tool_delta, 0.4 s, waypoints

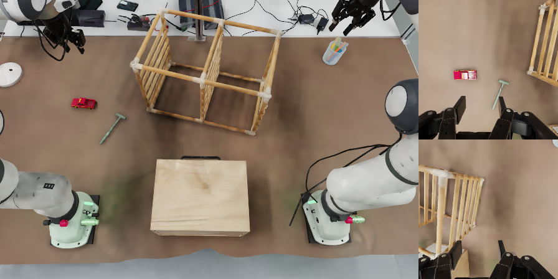R 477 686 752, -29 95 -11, 96 29 0, 60. L -503 789 740, 4 100 0, 99 -4 -12, 55. Camera 1160, 2 91 42, 100 -2 0

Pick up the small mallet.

R442453512550492489479 L457528573502502516480
